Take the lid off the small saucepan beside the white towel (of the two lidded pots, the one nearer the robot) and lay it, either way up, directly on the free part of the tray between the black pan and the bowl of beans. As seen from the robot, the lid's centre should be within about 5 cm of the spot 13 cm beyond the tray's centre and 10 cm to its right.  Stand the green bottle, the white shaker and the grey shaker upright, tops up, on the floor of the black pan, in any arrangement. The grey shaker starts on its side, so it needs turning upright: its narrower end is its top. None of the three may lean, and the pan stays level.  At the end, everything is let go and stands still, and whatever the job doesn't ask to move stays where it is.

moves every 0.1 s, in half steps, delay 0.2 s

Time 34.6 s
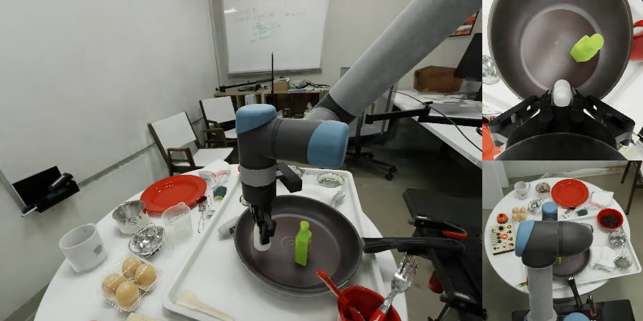C526 R505601343500600500516500401037

R519510496500512500490
R509504500500506500490
R504502500
hold
hold
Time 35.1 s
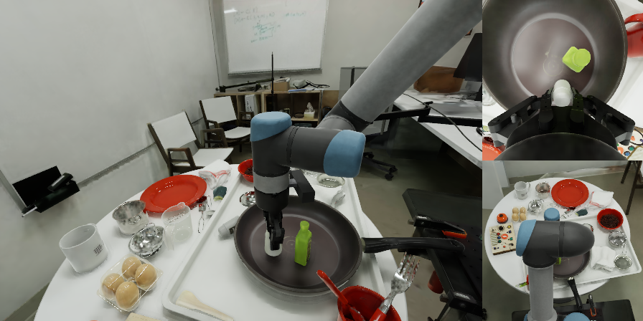C526 R509603343501600500506500400037

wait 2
R500508500
R500516500
R500518500
R500518500
R501518497500500500521
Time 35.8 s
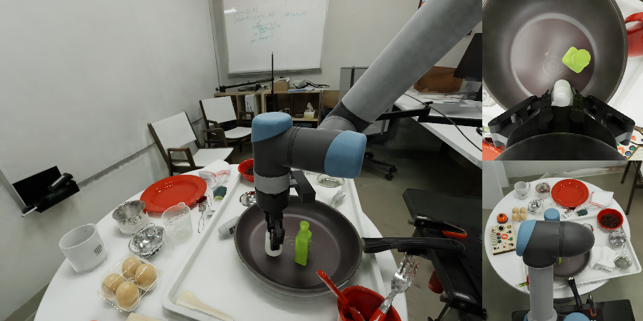C526 R509604343500600500505500400037

R501516497500500500521
R501512497500500500521
R501510497499500498521
R497476499499500498519
R496442500
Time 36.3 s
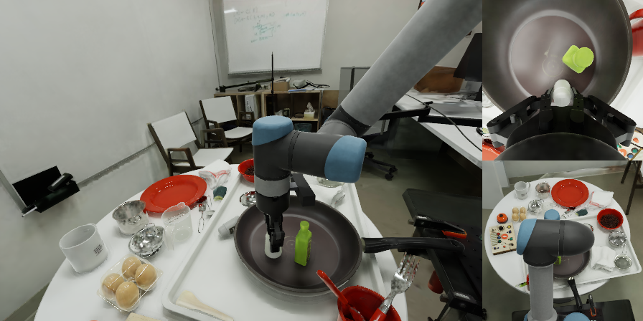C526 R509605343500600501505501400055

R484426504
R474416510
R475436509
R481456506
R486474503
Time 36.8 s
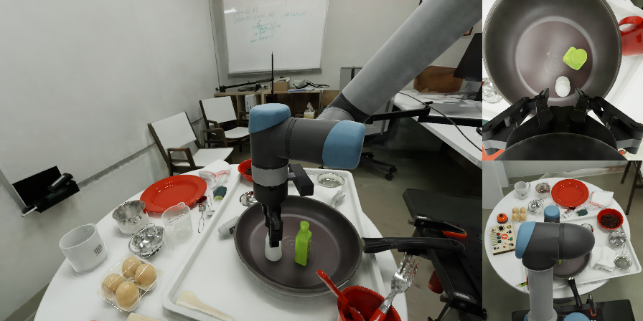C526 R508597344500600500505500400058

R491486500
R495492499
R496496498
hold
hold
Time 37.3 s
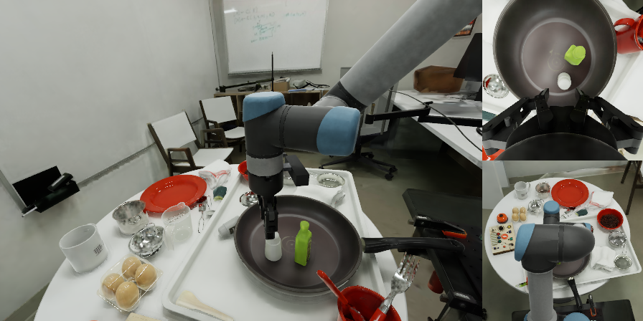C526 R506593344500600500505500400058

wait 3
R498504504
R486506512501496495500
R472512523504492486500
R452516537505488476500
R435522547508482466500
R418526554510478457500
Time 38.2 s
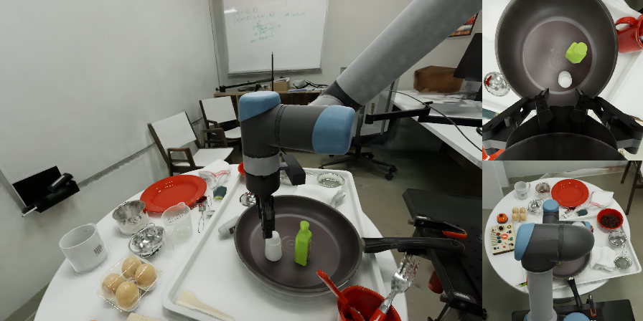C526 R504594346503600501507501400058

R404528557512472449500
R397530557514468444500
R393530554515464441500
R393528547515462441500
R396526539515460441500
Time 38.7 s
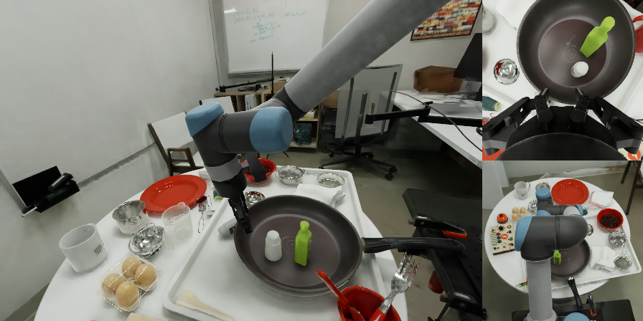C526 R489597355529595510522504403058

R404522530514460444500
R413520522514462448500
R427518514513466454500
R441514510510472462500
R459512505506478471500
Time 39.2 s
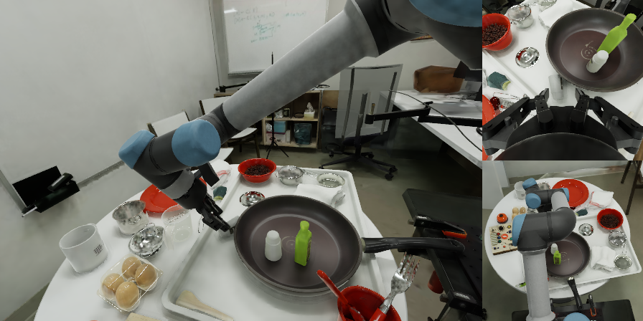C526 R475600360549584524540503409058

R474510503503486482500
R487510501503492489500
R494508501500496493500
R498508501
R500508500
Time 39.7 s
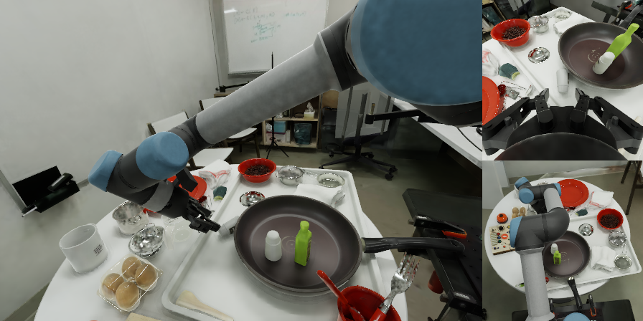C526 R470600360555577531548501412058

R502508499
R502508499
R502506499
hold
hold
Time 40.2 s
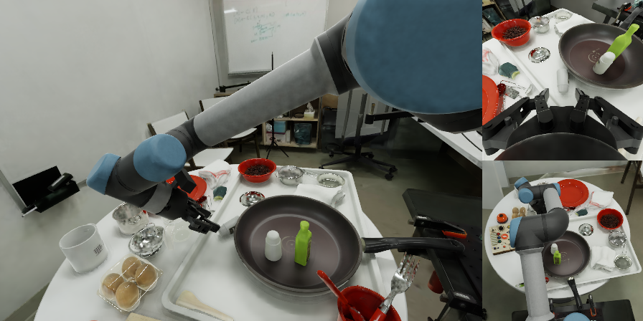C526 R470601360557576531549500413058

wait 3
R506508503
R514516508
R520526511
R524530514
R522526515
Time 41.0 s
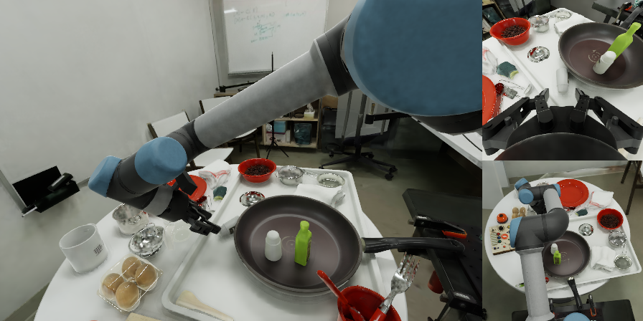C526 R471604360557576531549499413058

R523526517501498502500
R523526517
R526528517
R527528519
R523524517
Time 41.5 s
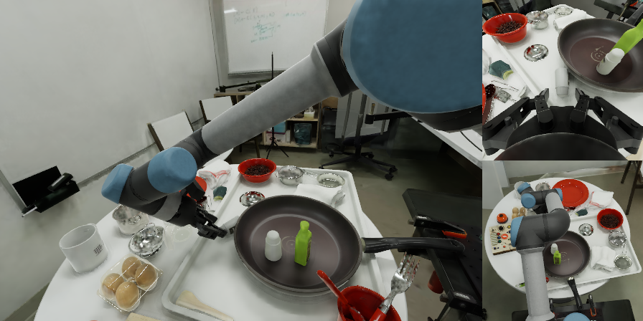C526 R474608362556576532550499413058

R521518516
R517514513
R511508512
R508502509
R504498507
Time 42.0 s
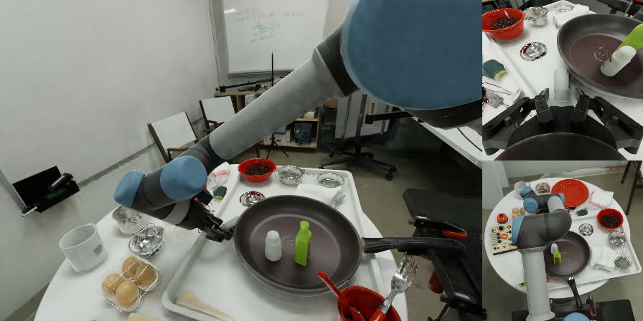C526 R478613364556576532550499413058

R503494505
R500494504
R500492504
R500492504501500502460
R499494503500500500460
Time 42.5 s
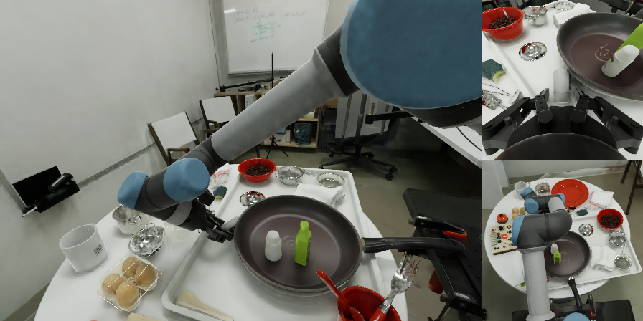C526 R478613364556576532550500413058

R499496503500500500460
hold
R500500500500500500460
R500500500500500500464
R499500498500500500464
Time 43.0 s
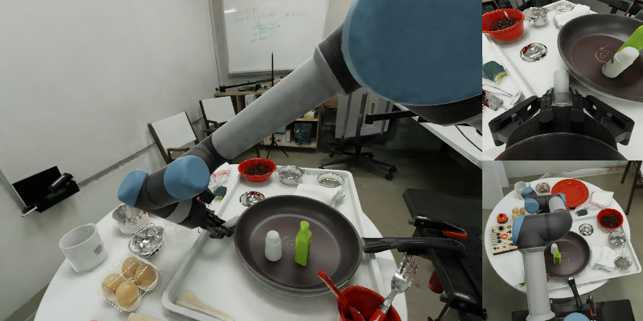C526 R478612365556576532550500413036

R499500498500500500464
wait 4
R489496501
R480490505
R474488508
R470472508
R467458510
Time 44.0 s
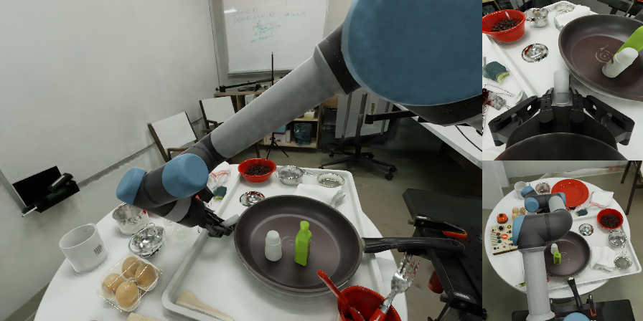C526 R477611365556577532550500413036

R473430506497500502490
R481406504494498506490
R491406500485496518490
R497408499476494530490
R506420499467492539490
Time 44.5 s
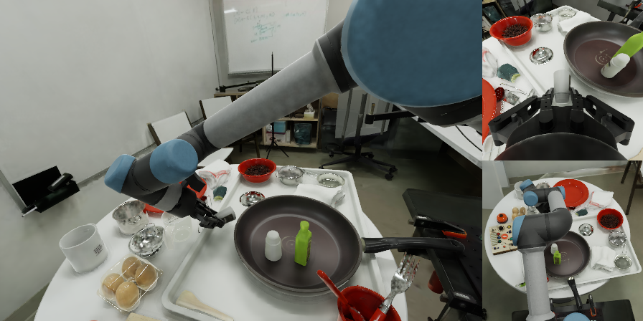C526 R472601366554578531550500413036

R515430498461490545490
R524438498459490549490
R531444498458490552490
R538448499458490552490
R543450499458488552490
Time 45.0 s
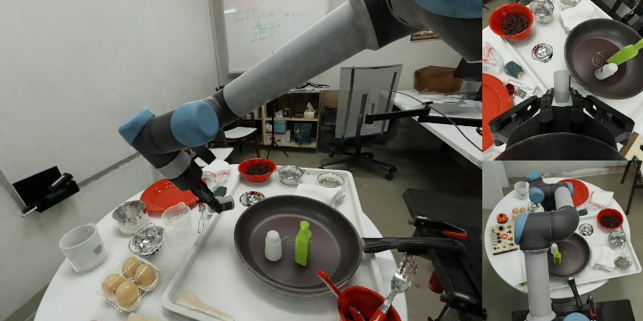C526 R474590366535592517554495416036

R546452497458488552490
R548454496458488552490
R537466497468492541490
R527476499479494528490
R516486500488498516490
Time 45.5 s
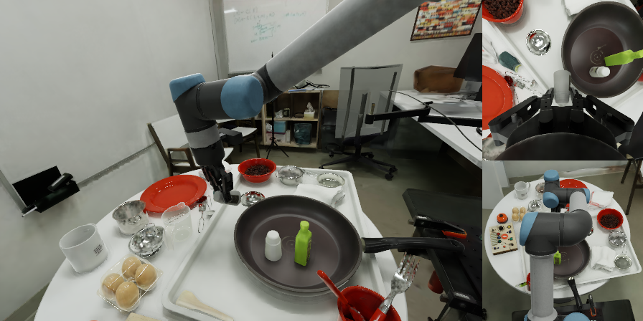C526 R481582365507600496561492421036

R509494500495498507490
R504498500
hold
hold
hold
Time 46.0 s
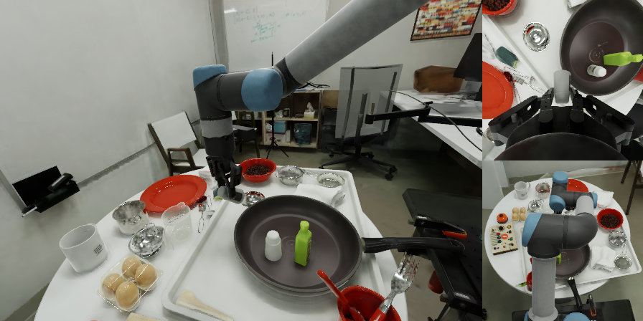C526 R482581365502600492562493422036

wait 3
R505506501497500499490
R521520504489496501490
R546538508478492506490
R574560508466488508490
R600576510453484515490
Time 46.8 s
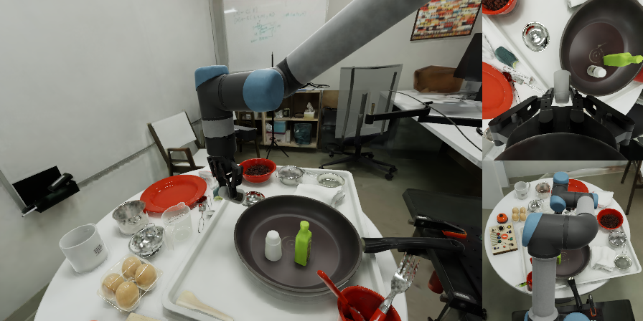C526 R484583366501599488563490423036

R620584505443482526490
R631584499438482537490
R637576493436484550490
R631564487438490561490
R623548485443496569490
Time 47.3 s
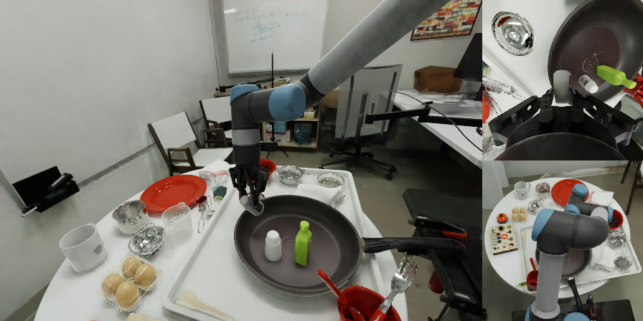C526 R500594367493593463571479433036

R608530484452502573490
R593516489461508573490
R576504491471512570490
R558496497479514560490
R540494498486512545490
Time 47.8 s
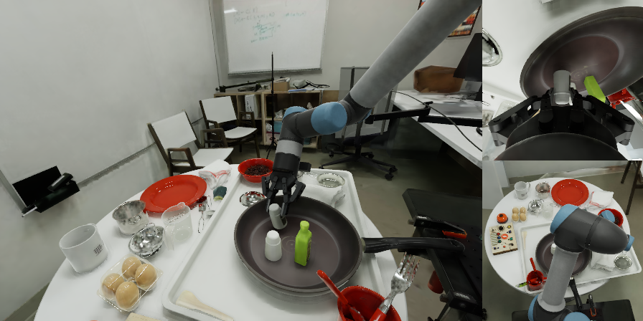C526 R517600364464572441578488438036

R525494500494510529490
R514496501497506518490
R507496500498504508490
hold
hold
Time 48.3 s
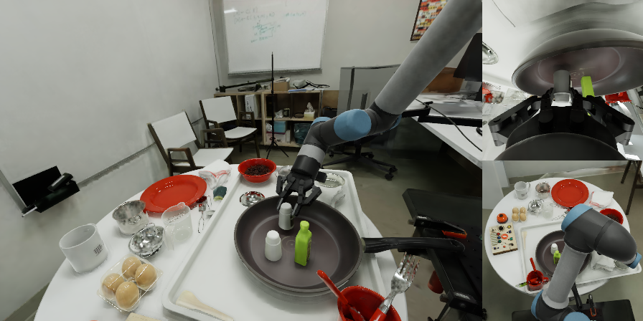C526 R522600364448560439576499434036

hold
R500510500
R500522500
R500524500
R500524500
R499520498500500500534
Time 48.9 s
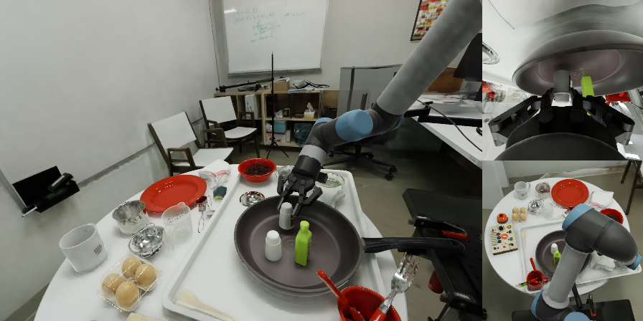C526 R522600364447559439575500434036

R499516498500500500534
R499514498500498500534
R499510498500498500534
R499508498500498500530
R499506498500500500515
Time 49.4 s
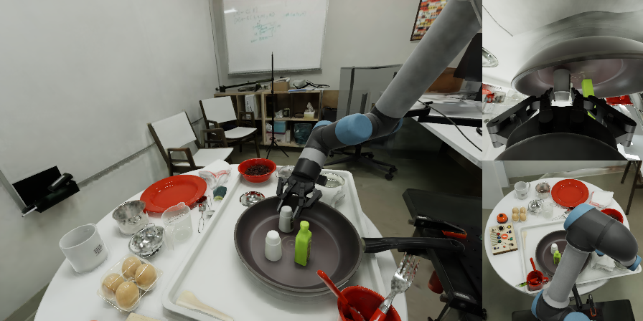C526 R522602364447559440575500434055

R513480515
R528454532
R536420539
R539392544
R534388540
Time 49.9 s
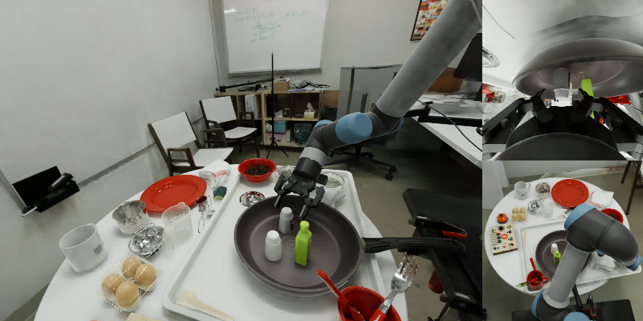C526 R525598367447559439575500434070

R529390534
R518418524
R512446516
R508468509
R504482507
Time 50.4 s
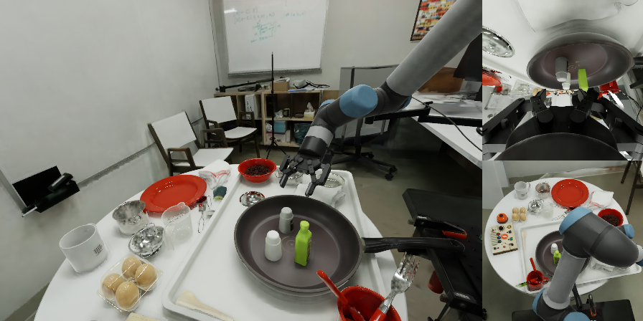C526 R528586371447559439575500434070

R502490503
R502492503
R499494503
R501496502
hold
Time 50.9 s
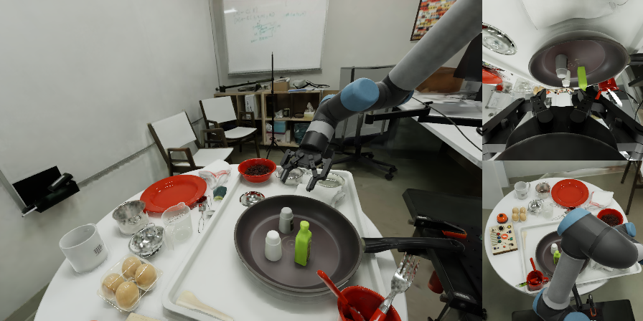C526 R529583372447559439575500434070

hold
hold
hold
hold
hold
